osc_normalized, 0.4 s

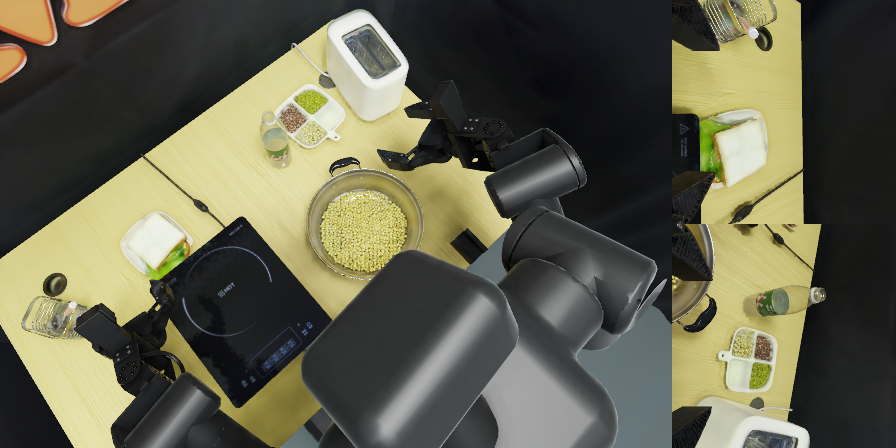R 373 -335 235, 78 22 -58, 28 -96 1, 108. L 466 281 176, 81 -4 -58, -5 -100 -1, 108. Camera 122 33 984, 22 -19 -96, -66 -75 0

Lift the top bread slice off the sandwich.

[0.000, 0.000, 0.000, 0.000, 0.000, 0.000, -1.00, 0.203, -0.141, -0.146, -0.053, 0.083, 0.110, -1.00]
